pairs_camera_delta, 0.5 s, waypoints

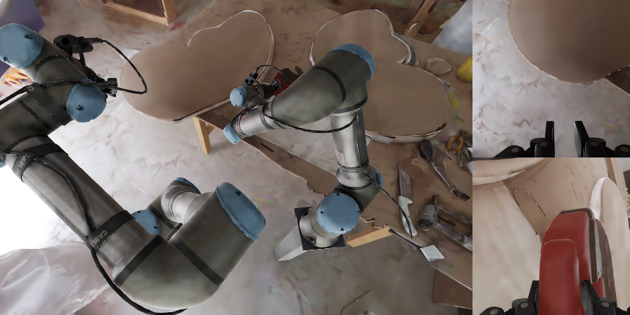R 201 -333 1186, 62 -32 71, 51 -53 -68, 42. L -389 -195 739, 1 -1 100, 99 -12 -1, 22. Camera 965, -2 -46 -89

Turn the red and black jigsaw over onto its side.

R: position x=-5 y=+2 z=+5 rotation rx=+0.4 ry=-0.2 rz=+0.0 grip=+1 | L: grip=-1
